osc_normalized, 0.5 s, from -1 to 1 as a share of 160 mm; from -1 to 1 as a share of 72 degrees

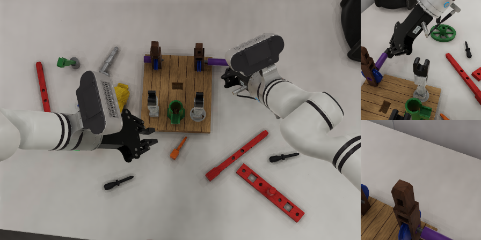R 511 -59 41, 54 34 -77, 54 -84 1, 0. L 325 91 114, 22 -61 -76, -94 -34 0, 15. Camera 105 10 1018, 27 3 -96, 10 -99 0

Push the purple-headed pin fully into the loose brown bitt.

[0.003, 0.004, 0.000, 0.000, 0.000, 0.000, 1.00, 0.000, 0.000, 0.000, 0.000, 0.000, 0.000, 0.51]
